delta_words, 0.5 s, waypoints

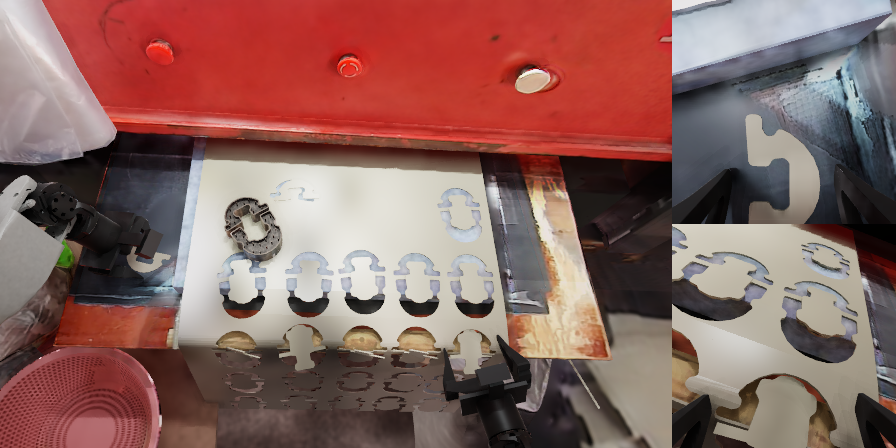R 286 724 129, -10 36 93, 94 -27 20, 89. L -303 759 291, 36 93 -3, -22 5 -97, 64. Camera 769, 6 89 44, 100 -7 0

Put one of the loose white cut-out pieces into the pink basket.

R left 2 down 1 L right 2 down 5 near 2 tipright 1 close 26
